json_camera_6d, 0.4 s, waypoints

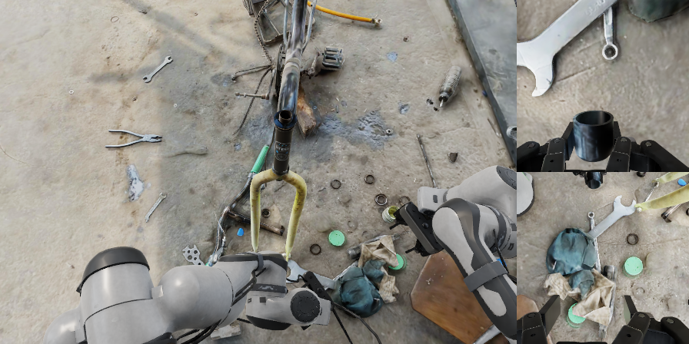R 398 187 974, -31 50 81, -46 -82 33, 70. L 105 432 1114, 0 37 93, 55 78 -31, 43. Camera 1253, 0 -37 -93
{"right": {"position": [0.398, 0.187, 0.974], "rotation": [-0.831, 0.274, -0.484, -0.464, -0.822, 0.330], "gripper": 0.070}, "left": {"position": [0.105, 0.432, 1.114], "rotation": [0.834, -0.513, 0.202, 0.551, 0.776, -0.307], "gripper": 0.043}}

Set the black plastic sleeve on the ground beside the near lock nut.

{"right": {"position": [0.398, 0.187, 0.974], "rotation": [-0.831, 0.274, -0.484, -0.464, -0.822, 0.330], "gripper": 0.070}, "left": {"position": [0.042, 0.392, 1.119], "rotation": [0.470, -0.820, 0.327, 0.883, 0.438, -0.172], "gripper": 0.003}}
